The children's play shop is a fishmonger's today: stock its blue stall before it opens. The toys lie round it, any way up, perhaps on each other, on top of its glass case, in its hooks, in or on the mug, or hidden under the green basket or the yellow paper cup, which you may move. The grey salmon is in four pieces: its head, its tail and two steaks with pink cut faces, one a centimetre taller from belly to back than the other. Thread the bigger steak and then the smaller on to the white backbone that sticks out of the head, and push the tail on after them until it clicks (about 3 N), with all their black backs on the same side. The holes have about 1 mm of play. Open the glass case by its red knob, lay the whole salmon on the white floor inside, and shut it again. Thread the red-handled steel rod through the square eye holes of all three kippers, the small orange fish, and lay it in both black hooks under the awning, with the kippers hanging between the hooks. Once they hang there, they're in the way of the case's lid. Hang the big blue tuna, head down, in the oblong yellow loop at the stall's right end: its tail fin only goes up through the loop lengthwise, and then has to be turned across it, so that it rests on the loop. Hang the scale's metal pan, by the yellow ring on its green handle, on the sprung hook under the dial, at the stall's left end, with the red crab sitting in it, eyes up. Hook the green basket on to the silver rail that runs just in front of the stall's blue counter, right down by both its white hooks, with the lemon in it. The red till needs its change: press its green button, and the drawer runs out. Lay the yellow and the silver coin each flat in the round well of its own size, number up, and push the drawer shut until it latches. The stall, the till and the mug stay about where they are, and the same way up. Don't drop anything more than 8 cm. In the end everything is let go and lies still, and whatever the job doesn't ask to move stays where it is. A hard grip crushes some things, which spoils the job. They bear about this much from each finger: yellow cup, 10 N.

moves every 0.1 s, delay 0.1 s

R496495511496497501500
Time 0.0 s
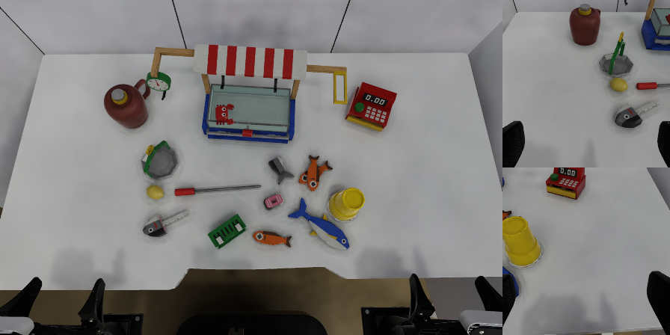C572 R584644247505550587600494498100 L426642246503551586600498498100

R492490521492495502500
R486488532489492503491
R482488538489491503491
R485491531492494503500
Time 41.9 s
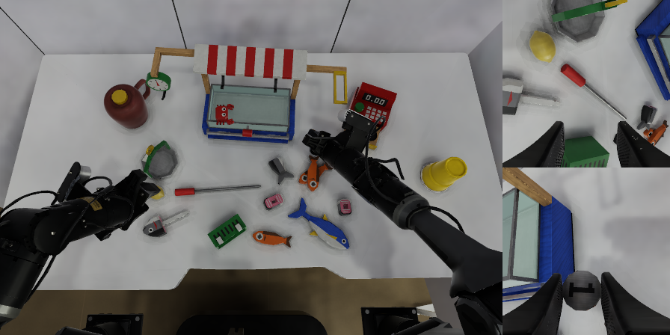C572 R540673326472565570587549490028 L453652284534585541558447561038

R534505509497506486500 L481495499514504512500
R537508508495507486500 L480495499515505513500
R540509508495508486500 L479495498516505513500
R537509508495507487500 L482495498514505512500
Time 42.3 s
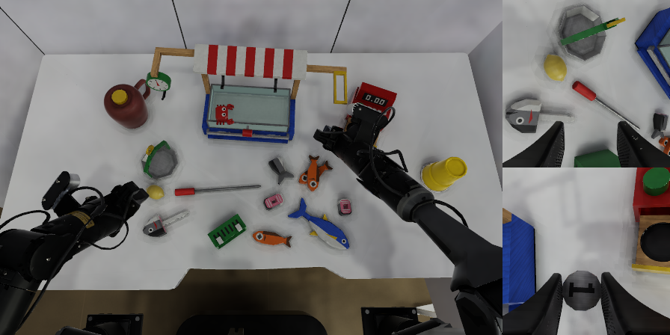C572 R552674329488572569593533482028 L446651281524582552569448551038

R540509507494508487500 L480495499515505513500
R540509506494508486500 L480495499514505513500
R540509505494508486500 L480495498514505513500
R528506503496505491500 L486495501511503509500
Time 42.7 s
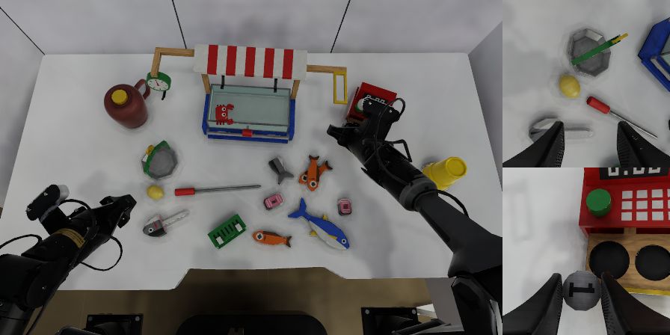C572 R564677331504576564595517473028 L441650279517578560578452541038

R524505503497505493500 L487496502510502508500
R522505503497505494500 L488496502509502507500
R522505503497505493500 L488496501509502507500
R520504502498504494500 L490496501508502506500
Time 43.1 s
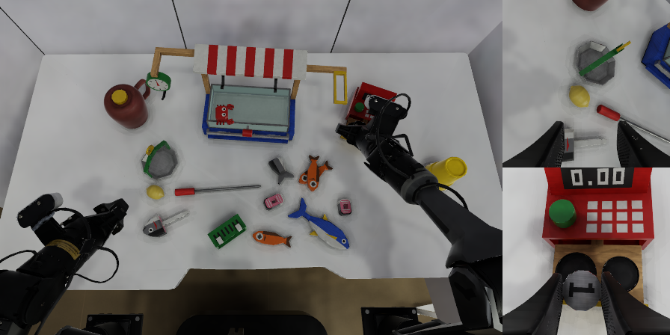C572 R570679332512578562595510469028 L438650277513575565582455535038

R518503502498504495500 L491496502507502505500
R515502502499504496500 L492496503506502505500
R514502502499504496500 L493496503506502505500
R514502501499504496500 L494496503506501504500
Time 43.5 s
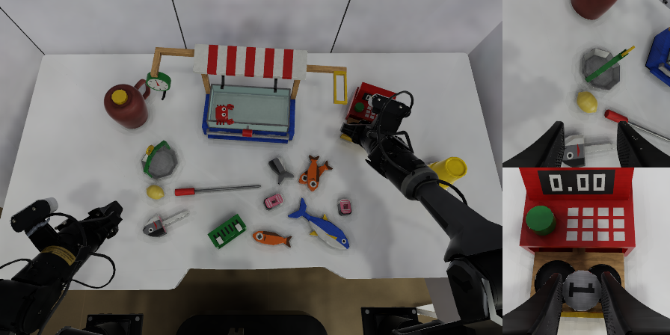C572 R573680332516578560594505468028 L435650277511573567584457533038

R515502501498504496500 L493496502506501504500
R513502501499503497500 L494496503506501503500
R510501501499503498500 L496496503505501503500
R507500500 L498497504504501502500
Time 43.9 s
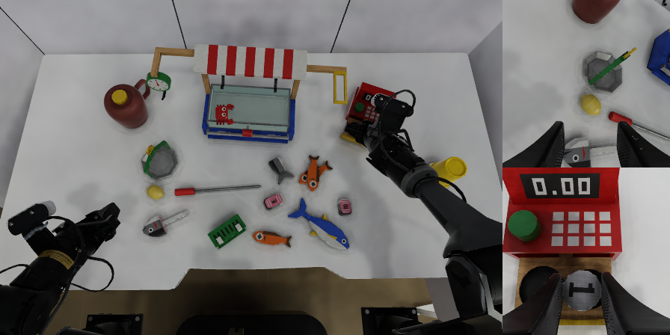C572 R576681333520578559594503466028 L434650276509572569586459531038

R505500500 L498496504504500501500
R505500500 L499496504504500501500
R504500500 L499496504504500501500
R504500500 L499497503
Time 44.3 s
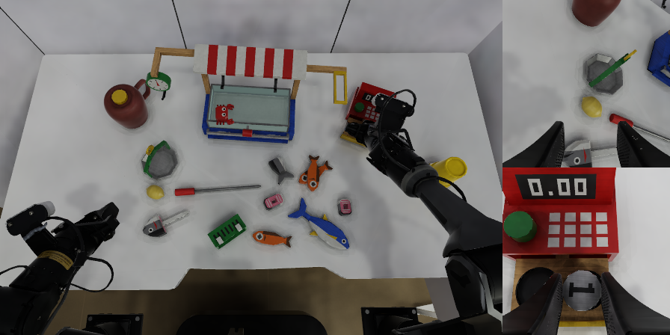C572 R576681333520578559594502465028 L433650277509570570586459530038

R503500500 L499498502
hold
hold
hold
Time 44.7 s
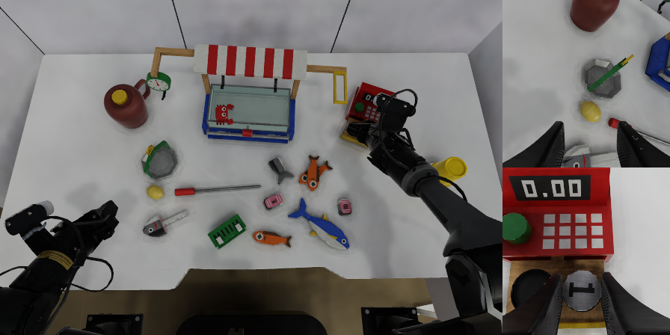C572 R577681333521578558593501464028 L433649277509569572586459529038

hold
R499503500
R499506500
R499509500
R498509499
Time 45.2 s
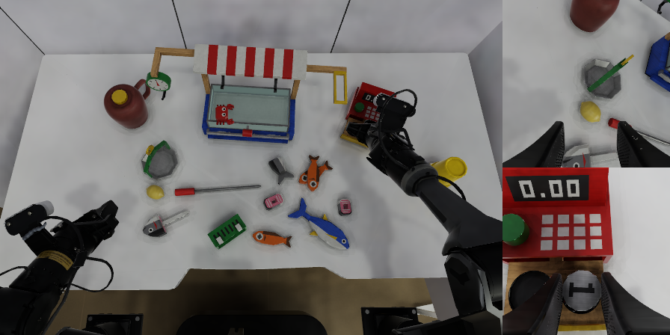C572 R578682333522578558593501463028 L433649277509569572586459529038

R498509498
R497509498
R497509497
R496509497
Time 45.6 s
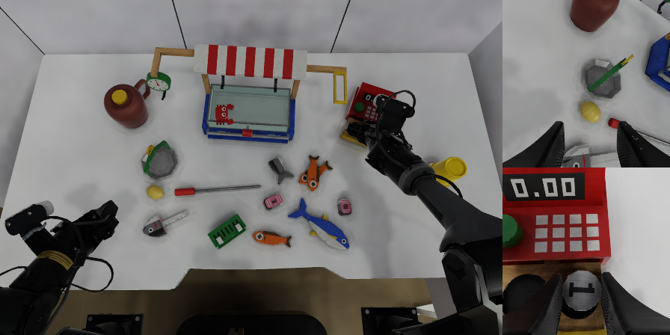C572 R578683333524578558593500462028 L433649277509569572586459529038

R496508497
R496506497
R496505497
R496505497
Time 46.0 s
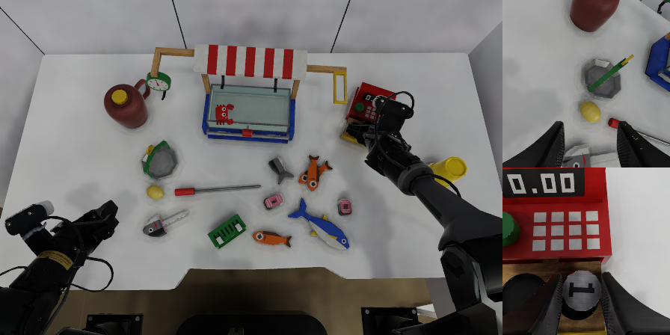C572 R578684333524578558593500462028 L433649277509569572586459529038

R496505497
R496504498
R497502499
R498501499
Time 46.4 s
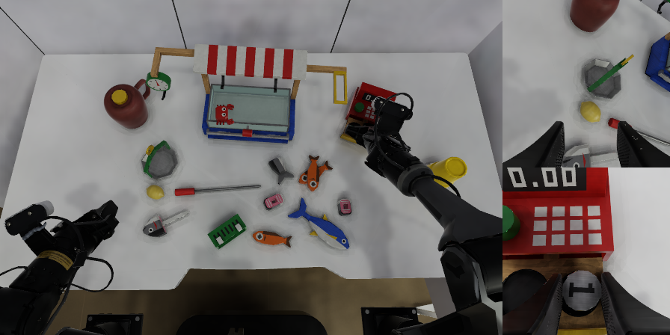C572 R578685333523578558593501463028 L433649277509569572587459529038

R498501499
R498501499
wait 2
R497499499
R496497499499499500500
R497499500
R497501500
R498501500
R498501500
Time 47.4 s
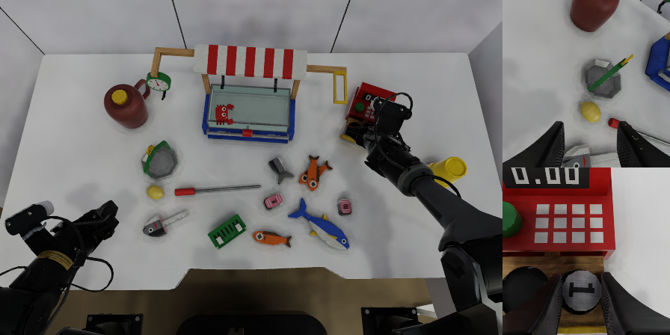C572 R578685333522579558593500464028 L433649277509569572587459529038

R498501500
R498501500
R498501500
R498501500
R498501500
R498501500
hold
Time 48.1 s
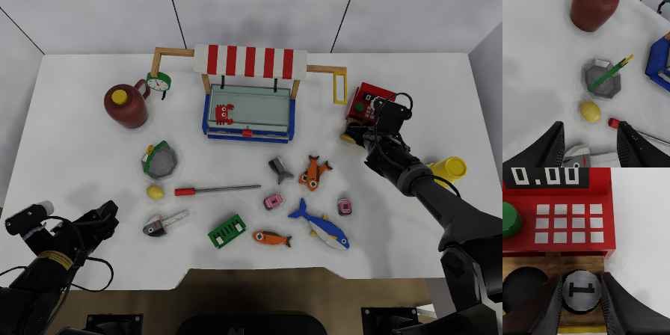C572 R577685333522579558593500464028 L433649277509569572587459529038

hold
hold
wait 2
R500501500500500500514
R500501500500500500507
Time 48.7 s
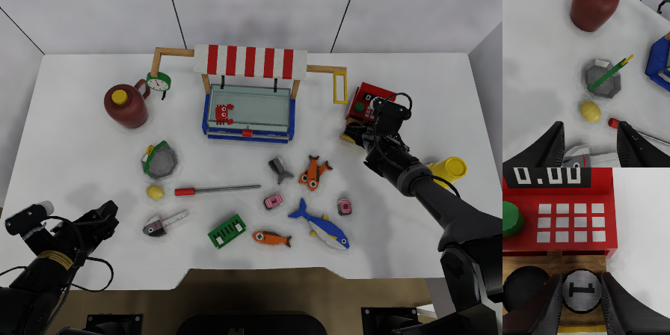C572 R577685333522578558593501464032 L433649277509569572587459529038

hold
hold
R502501500
R502500500
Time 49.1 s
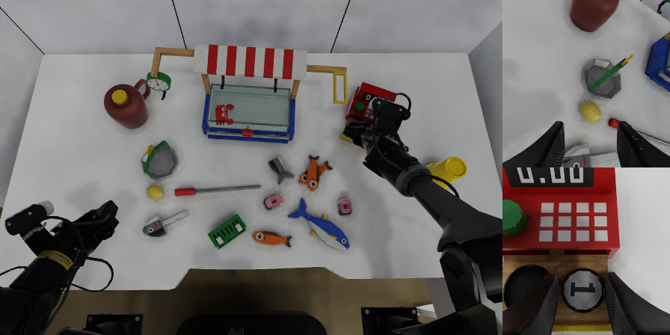C572 R576685333522578558593501464035 L433649277509569572587459529038

R502501500
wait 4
R500486500
R500472500
R500464495501500500500 L499498515499502503500
R501456492504500500500 L497495529499504506500
R502463494505500500500 L498493527501504505500
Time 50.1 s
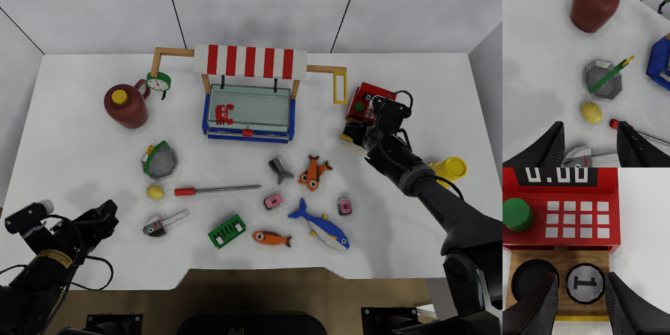C572 R576680331520579557594501466035 L433649280508570571588462528038

R502465487505499500500 L498493532501506505506
R501467478505498500500 L498495537500507506506
R501464472505497500500 L497495544500508508500
R501470480505498500500 L498495533500505506500
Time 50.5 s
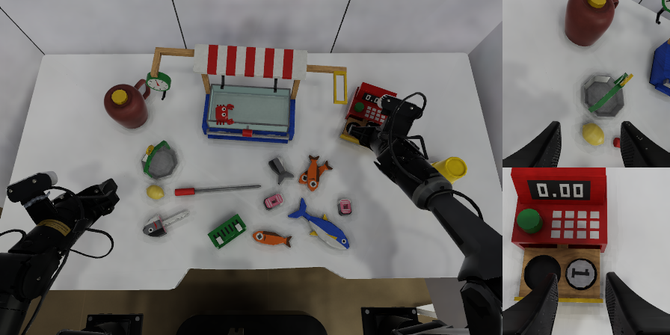C572 R576671326518577561595503468035 L431648291507572569592469522044

R501471477504497500500 L498497533500505506509
R500470471505496501500 L496498537500506507509
R499466464506494501500 L495499544499508509505
R499472473505496501500 L496499534500506507500
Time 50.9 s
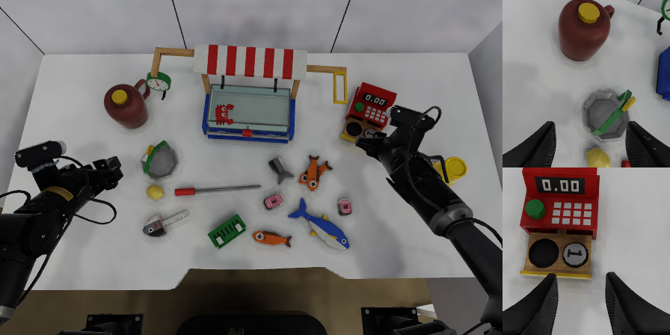C572 R576664317515575564596505472035 L430648302506574567596477516052

R498474472505495502500 L497500534500505507508
R497475468504494503500 L496502537499505507508
R496474461504492503500 L495503544499506508500
R496479471504494502500 L496502533499505507500
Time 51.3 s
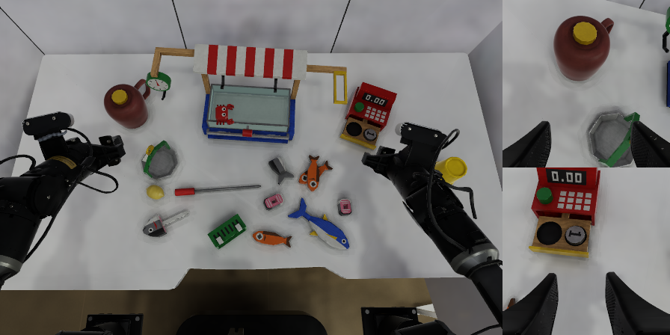C572 R575659308509574567597507479035 L429649312505575566598483512059

R498482469504495502500 L496504532499505507500
R498483464503494502500 L495506535499505507500
R497482459503493502500 L495508539498505508500
R498485467502494502500 L495507531498504506500
